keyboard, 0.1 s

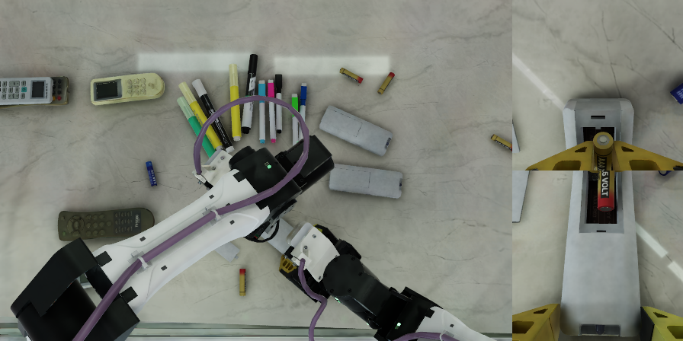R 57 833 35, -58 67 47, 63 1 77, 44. L -16 808 99, -10 99 4, 63 3 77, 9. Camera 847, -1 98 20, 100 1 0

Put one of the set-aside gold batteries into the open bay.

R> x10 L> x6
